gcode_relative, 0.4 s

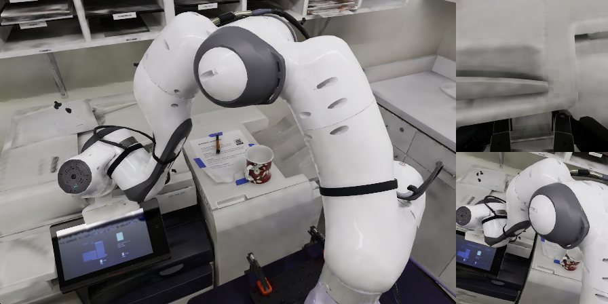R 584 366 45, 67 -20 -71, -17 -98 12, 41. Camera -184 358 710, 70 -34 -63, -44 -90 0

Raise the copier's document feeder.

G91 G1 X9.1 Y-2.0 Z36.9 A-0.5 B1.5 C-0.1 S39.8
